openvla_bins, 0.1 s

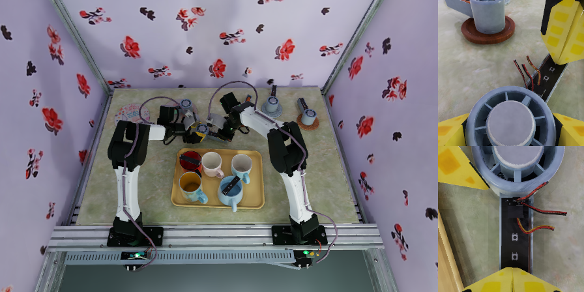R 10 -47 1083, -38 35 86, 33 -81 48, 0. L -80 -72 1105, 88 0 48, 27 82 -50, 59. Camera 960, 1 -51 -86

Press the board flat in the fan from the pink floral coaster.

130 124 119 127 127 126 0 128 128 128 128 128 128 51
